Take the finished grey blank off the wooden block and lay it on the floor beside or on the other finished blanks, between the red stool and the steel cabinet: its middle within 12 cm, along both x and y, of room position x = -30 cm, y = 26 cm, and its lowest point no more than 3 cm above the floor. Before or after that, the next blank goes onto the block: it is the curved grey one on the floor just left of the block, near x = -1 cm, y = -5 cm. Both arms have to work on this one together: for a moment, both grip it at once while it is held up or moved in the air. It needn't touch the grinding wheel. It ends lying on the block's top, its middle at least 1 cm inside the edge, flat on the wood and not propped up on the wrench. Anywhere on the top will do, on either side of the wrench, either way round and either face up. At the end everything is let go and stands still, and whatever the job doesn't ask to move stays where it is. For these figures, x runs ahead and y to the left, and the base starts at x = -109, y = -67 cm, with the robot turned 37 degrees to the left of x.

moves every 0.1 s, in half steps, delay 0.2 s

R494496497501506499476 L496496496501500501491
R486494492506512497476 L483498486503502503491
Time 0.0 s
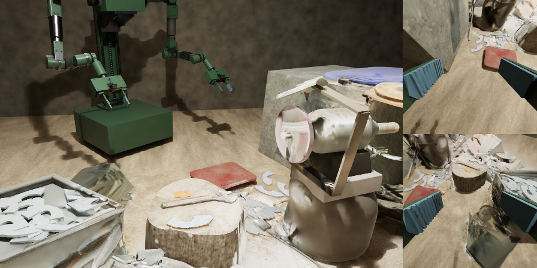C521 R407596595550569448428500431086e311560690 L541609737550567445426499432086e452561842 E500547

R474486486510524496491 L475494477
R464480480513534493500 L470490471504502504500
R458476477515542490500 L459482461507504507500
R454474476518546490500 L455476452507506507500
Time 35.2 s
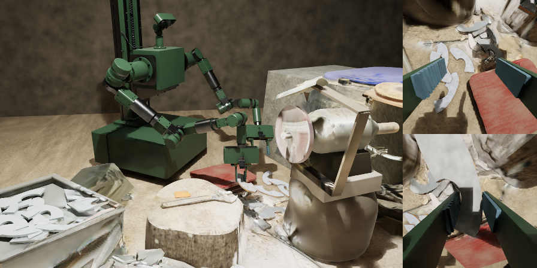C521 R544673571501599488400502502032e472632609 L575667628497576435401490492076e550632751 E500547

R459458598512510501490e486512545 L419428498483550502500
R465464584511508499490 L418430496483550502500
R471468572509508500490 L416430492483552502500
R478478551507506501490 L423464475487538502500
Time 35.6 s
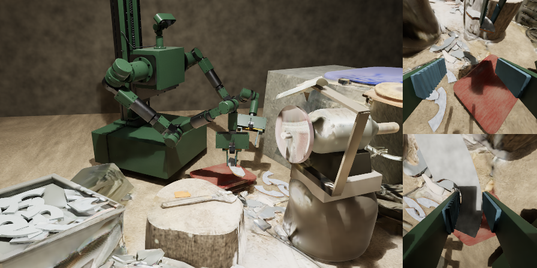C521 R535664591500600496400501509032e470634620 L557651627471567432405491531076e554629752 E500547

R487486533 L431498458492526502500
R494494516 L454516465496514500500
R497500504e497506488 L476520474
Re496506487 L489512486
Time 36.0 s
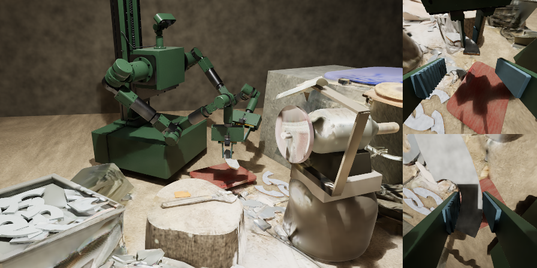C521 R532660599501600499401501511032e469635625 L543647621456562435415494552076e555626747 E500547

L496504497
hold
hold
hold
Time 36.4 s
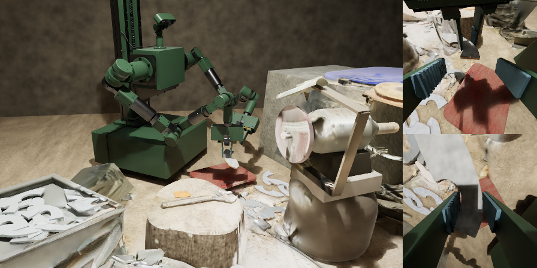C521 R532660599501600499401501512032e468635624 L542649620456562435415494552076e553626744 E500547

hold
L496508491
L490516485
L483528475
L476536465
L477532467
L480526472497502499500
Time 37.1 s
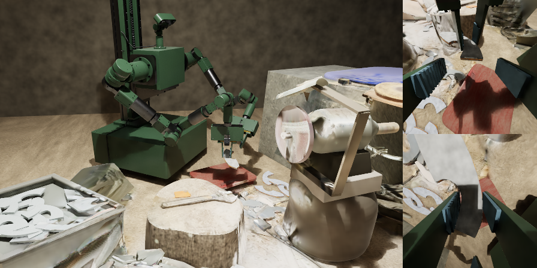C521 R532660599501600499401501512032e469635624 L540653616457562435414494551076e551627741 E500547

L485520478
L488516484
L494508492
hold
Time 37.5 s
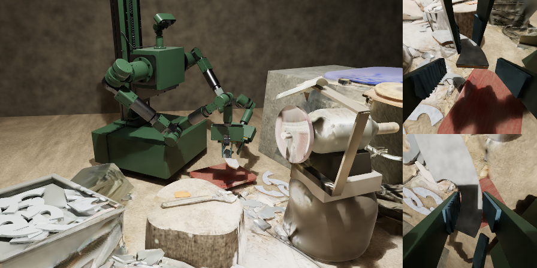C521 R532660599501600499401501512032e469635624 L536658610456562434415495552076e547628737 E500547

L500502500502500499460
L500500500500500500460
L500500500500500500460e493506499
L500502500500500500460
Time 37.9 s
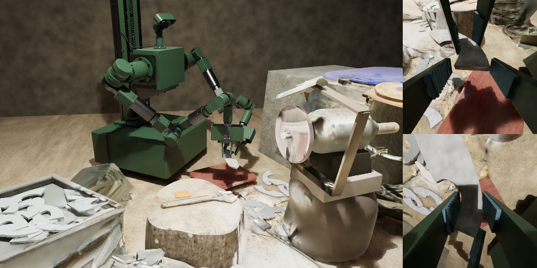C521 R532660599501600499401501512032e469635624 L536659609456562435415495552053e546628736 E500547

L498502501500500500460
L500502500500500500460
hold
hold
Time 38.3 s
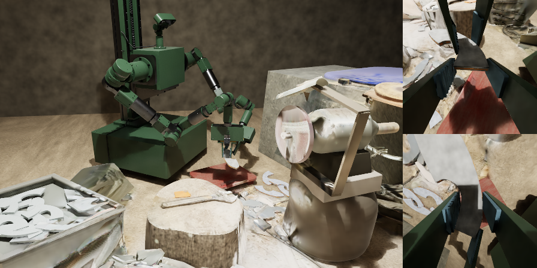C521 R532660599501600499401501512032e469635624 L536659609456562435415495552045e546628736 E500547

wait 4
L500500500500500500533
L500500500500500500533
L500502500500500500525
L500502500500500500505
hold
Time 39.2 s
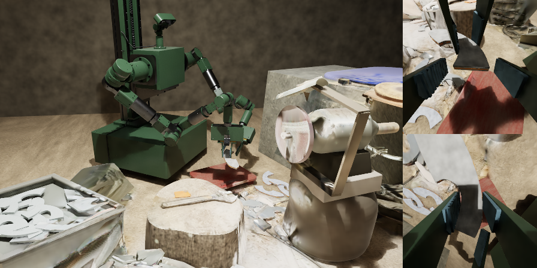C521 R532660599501600499401501512032e469635624 L536659609456562435415495552075e546629736 E500547

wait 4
L506492508
L511486517
R496496487500506500490 L522472532
R491492473501512502490 L531460545
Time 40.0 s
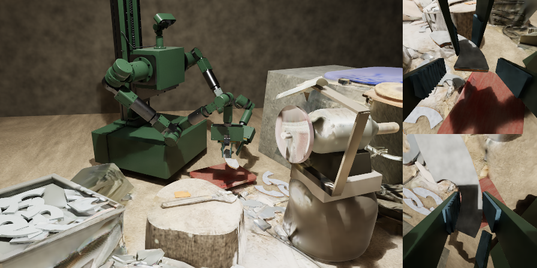C521 R532660599501600499401501512032e469635624 L536658610456561434415495553078e546629737 E500547

R484484443500522504490 L535456550
R475476421498532505490 L535456550
R468472402499538507490 L527468536
R467470391499542507490 L518480523
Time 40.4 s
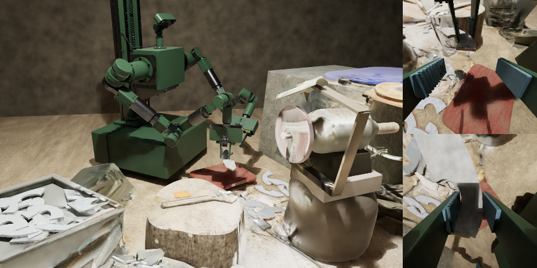C521 R528657589497600500404498527032e470634617 L542648620456561435415495553078e551628744 E500547

R465476383497544508490 L509492509
R464484384499544507490 L504500503
R463492382499544507490e519472448
R462498381499542507490e521468452
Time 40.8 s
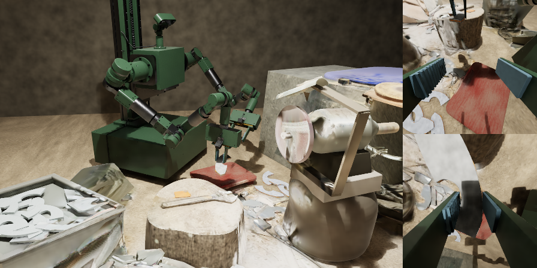C521 R521652568493600500416494553032e474630605 L544646623456561434415495553078e554627747 E500547

R463504387499542507490
R462508385500544509490
R463506382500542509490
R463506382499542507490e509458431
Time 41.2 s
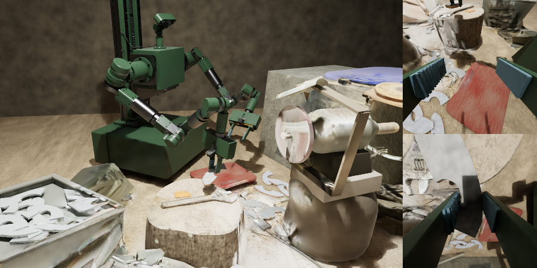C521 R512653540486599505442488580032e477623591 L544646623456561435415495553078e554627747 E500547

R462508385499542507490e508452429
R462508385499542507490
R463508382499542507490
R461512383500542509490
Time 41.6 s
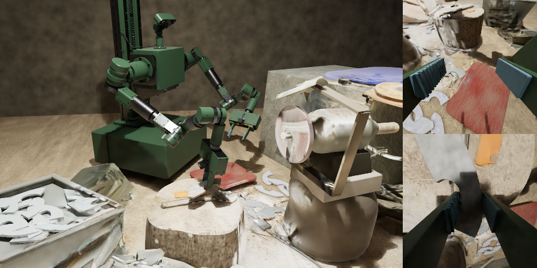C521 R505654518483598508467486594032e477616576 L544646623456561435415495552078e554627747 E500547

R470540415499536507490
R480564445498530505490
R490560474499516503490
R497546495501506502490
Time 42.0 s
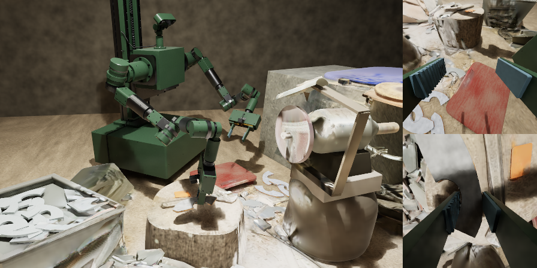C521 R498662496481597513500487599032e472606558 L544646623456561435415495553078e554627747 E500547

R500534500
R500524500
R498514501e489512496
R498504501e491510495
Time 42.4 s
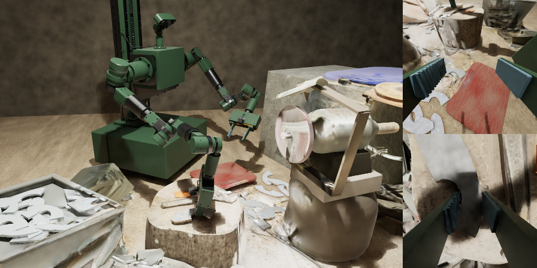C521 R498669495480597514503486599032e470607555 L544646623456561435415495553078e554627747 E500547

R499502498
hold
hold
hold
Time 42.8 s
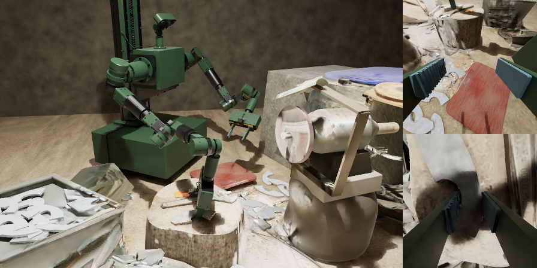C521 R498670495480597514503487599032e468608554 L544646623456561435415495553078e554627747 E500547

hold
R500500500500500500517
R500502500500500500517
R500502500499500498511
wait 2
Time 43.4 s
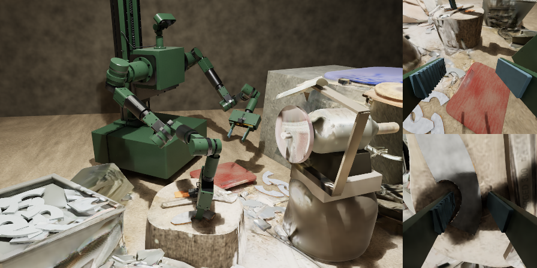C521 R498671494481597514503487599049e468608554 L544646623456561435415495553078e554627747 E500547

hold
R501488497
R505478496
R509454496
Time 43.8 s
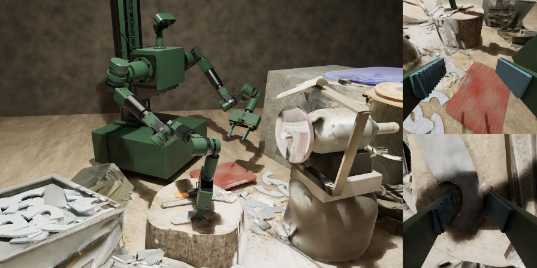C521 R497670494480597514504487599049e469607554 L544646623456561435415495553078e554627747 E500547

R511436495
R505432506
R497432517
R497452517
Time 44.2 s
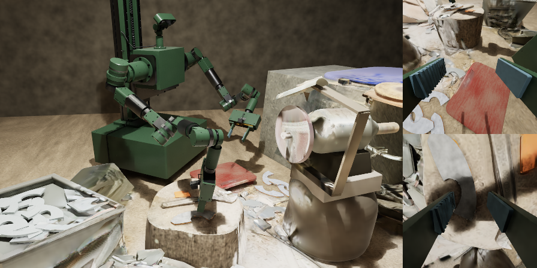C521 R499658494481597514504486599049e471604554 L544646623456561435415495553078e554627747 E500547

R498472514e502506504
R499488507e496506497
hold
hold
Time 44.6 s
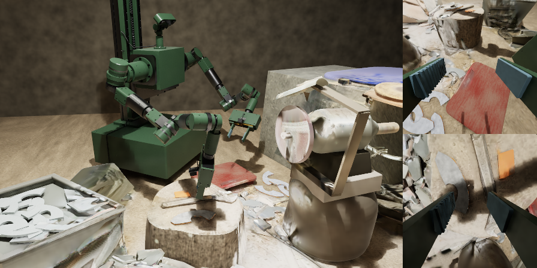C521 R499650498481597514503486599049e472603555 L544646623456561435415495553078e554627747 E500547

hold
hold
hold
hold
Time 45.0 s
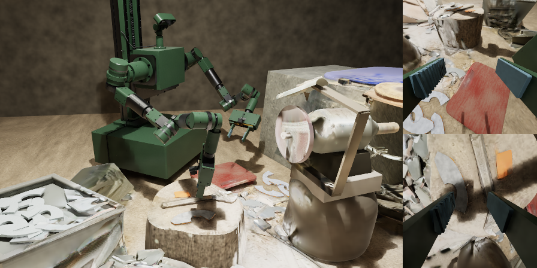C521 R499650498481597514503486599049e472603555 L544646623456561435415495553078e554627747 E500547

hold
hold
hold
hold
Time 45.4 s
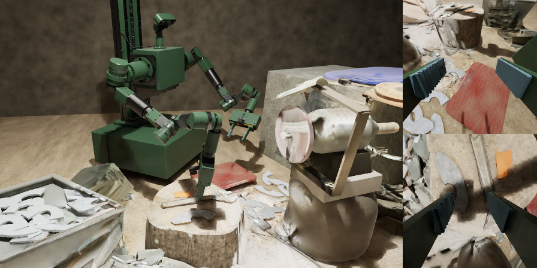C521 R498650498481597514503486599049e472603555 L544646623456561435415495553078e554627747 E500547

hold
hold
hold
hold
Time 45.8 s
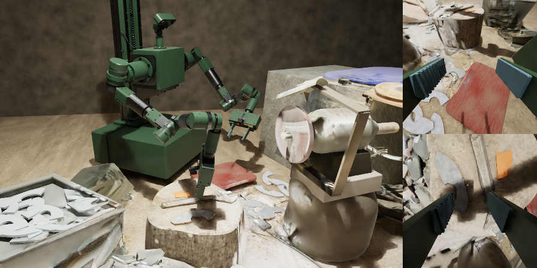C521 R498650498481597514503486599049e472603555 L544646623456561435415495553078e554627747 E500547

done
